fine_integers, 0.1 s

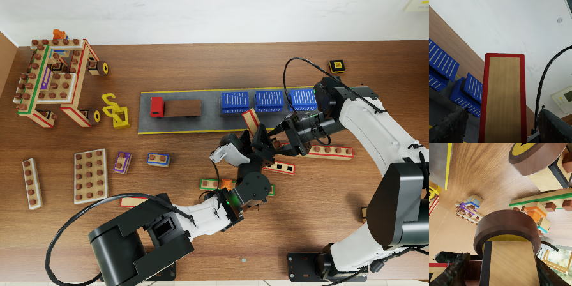R 306 -105 140, -10 77 -63, -81 -43 -40, 42. L 325 -57 178, 99 -15 -6, -5 -61 79, 53. Camera 60 36 785, 36 1 -93, 0 -100 -1
30597,-10509,14008,-20980,10092,5990,4246,32457,-5663,17839,17468,7057,15319,5327

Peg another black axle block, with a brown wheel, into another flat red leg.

30598,-10507,14013,-20980,10092,5990,0,32460,-5671,17845,17471,7050,15323,1097
